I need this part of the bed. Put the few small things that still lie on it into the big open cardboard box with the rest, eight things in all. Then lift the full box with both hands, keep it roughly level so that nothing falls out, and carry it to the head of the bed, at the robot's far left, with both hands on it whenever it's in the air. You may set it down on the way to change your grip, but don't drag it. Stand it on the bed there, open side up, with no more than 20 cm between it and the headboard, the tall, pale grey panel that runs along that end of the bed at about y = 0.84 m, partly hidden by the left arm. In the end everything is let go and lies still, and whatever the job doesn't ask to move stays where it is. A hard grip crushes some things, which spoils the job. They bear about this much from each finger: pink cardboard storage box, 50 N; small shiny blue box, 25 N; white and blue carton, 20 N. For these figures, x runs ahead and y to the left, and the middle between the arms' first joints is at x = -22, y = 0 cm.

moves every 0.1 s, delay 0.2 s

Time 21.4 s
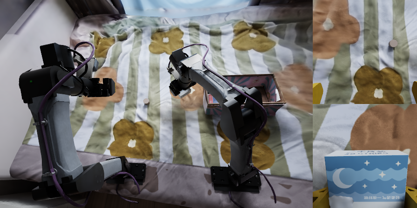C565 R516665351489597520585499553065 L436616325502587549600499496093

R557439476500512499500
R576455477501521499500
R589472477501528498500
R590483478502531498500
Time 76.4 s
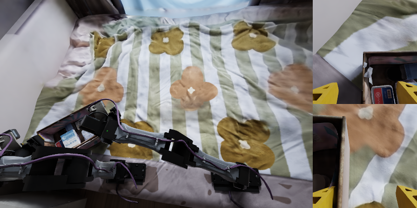C565 R421665320464560571586493550060 L349646283458559568586503551059

R490471495500499511500
R493475496500499509500
R495477496500500507500
R497478497501500506500
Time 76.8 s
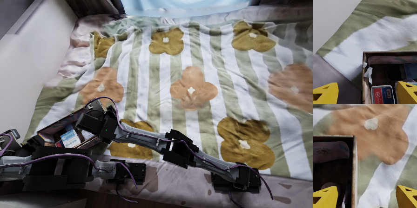C565 R418660320458557571586499551060 L349646283458559568586503551059

R498481497501500504500
R500488498
R501497500
R502504501
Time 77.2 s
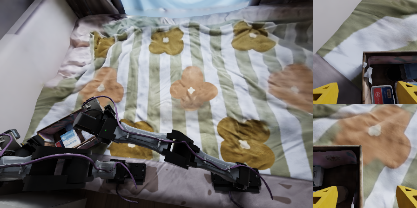C565 R417655319455554571585504552060 L349646283458559568586503551059

R502506501
R502506501
R501506501
R501506501
R501506501
R501506501
R501505501
R501505501
R501505501
R501506501
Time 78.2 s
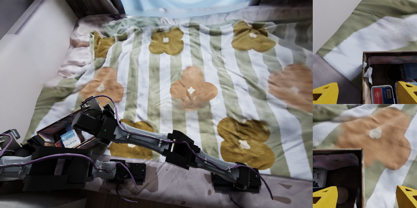C565 R417653319454553571585504552060 L349646283458559568586503551059

R502508501
R501508501
R501508501
R501507501
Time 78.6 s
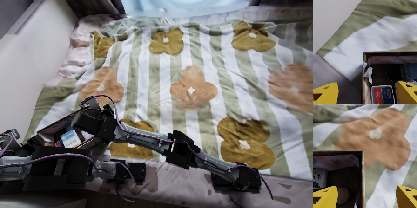C565 R417653319454553571585504552060 L349646283458559568586503551059

R501507501
R501507501
R500506500
R500506500
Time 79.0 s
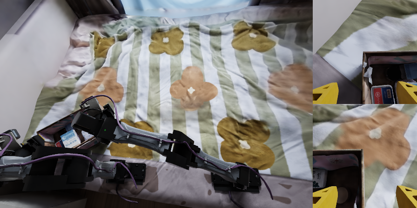C565 R417653319454554571585504552060 L349646283458559568586503551059

done
